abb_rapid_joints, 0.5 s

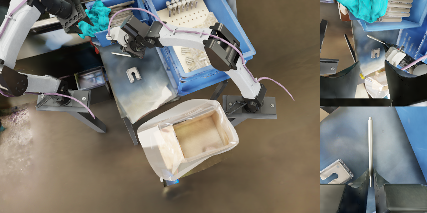R joints 67 132 106 -29 -8 -13, 202 114 36, 9 57 -82, 99 -13 1, 8. L joints -18 72 76 -71 9 -48, 221 273 218, 32 -27 -91, 41 -83 39, 51. Camera -294 -30 1024, 26 1 -97, 4 -100 0
T_ROB_R: MoveAbsJ [66.8,132.3,106.0,-29.3,-8.4,-13.1], vmax, fine, tool0;
T_ROB_R: g_MoveTo 8.5;
T_ROB_L: MoveAbsJ [-18.1,72.0,76.4,-71.3,8.9,-48.1], vmax, fine, tool0;
T_ROB_L: g_MoveTo 50.6;

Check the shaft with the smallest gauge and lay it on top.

T_ROB_R: MoveAbsJ [66.6,134.3,105.9,-29.1,-8.8,-13.1], vmax, fine, tool0;
T_ROB_R: g_MoveTo 0.0;
T_ROB_L: g_MoveTo 50.4;
